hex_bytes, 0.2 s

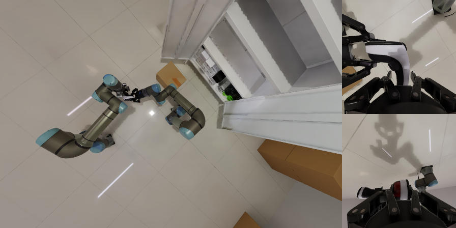R -203 985 152, -80 57 -21, 18 -10 -98, 47. L -270 992 217, 0 100 0, -99 0 -16, 63. Camera 1301, 19 98 0, 98 -19 0

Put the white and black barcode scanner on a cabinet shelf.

7FE7FC7F5800800800E908027FB781800800800003
